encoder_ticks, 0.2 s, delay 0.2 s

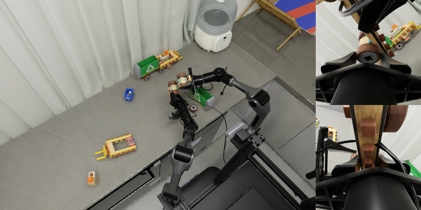R joints 6 97 -80 81 55 66, 417 -73 265, 51 83 -24, 84 -42 35, 31. L joints -55 109 -66 -53 -56 -96, 408 -26 210, 98 -17 8, -7 -72 -69, 51. Camera -135 486 1302, 43 -30 -85, -58 -81 0
2115,3149,1142,2970,2668,2794,31,1417,3283,1296,1449,1408,951,51

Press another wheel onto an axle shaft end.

2123,3150,1149,2956,2720,2799,0,1431,3271,1278,1496,1412,899,10
